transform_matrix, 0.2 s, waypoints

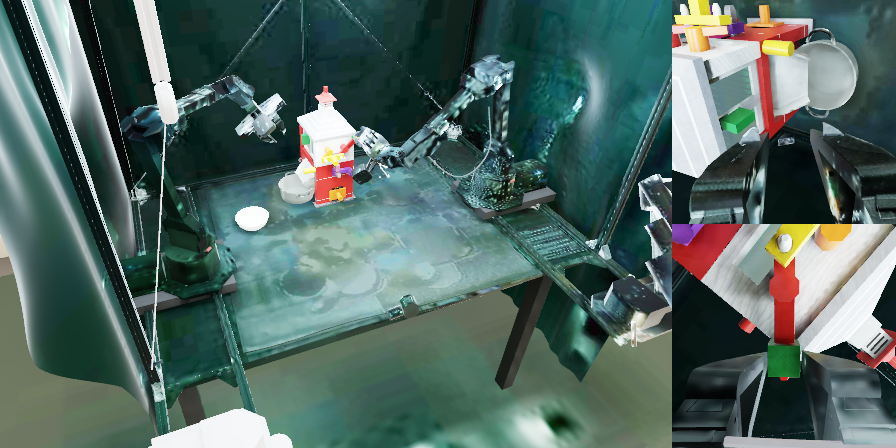R 155 -71 234, 96 20 -17, 0 65 76, 22. L 224 157 254, 2 -55 -84, 1 84 -55, 30. Camera -1021 484 936, 73 -30 -62, -38 -93 0
right matrix: -0.265 0.001 0.964 0.155 0.736 0.647 0.201 -0.071 -0.623 0.763 -0.172 0.234; gripper: 0.022
left matrix: -1.000 0.009 0.017 0.224 -0.002 0.836 -0.548 0.157 -0.019 -0.548 -0.836 0.254; gripper: 0.030

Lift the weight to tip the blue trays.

right matrix: -0.263 0.000 0.965 0.155 0.702 0.685 0.192 -0.070 -0.662 0.728 -0.180 0.236; gripper: 0.000
left matrix: -1.000 0.003 0.018 0.223 -0.007 0.839 -0.544 0.157 -0.017 -0.545 -0.839 0.254; gripper: 0.031
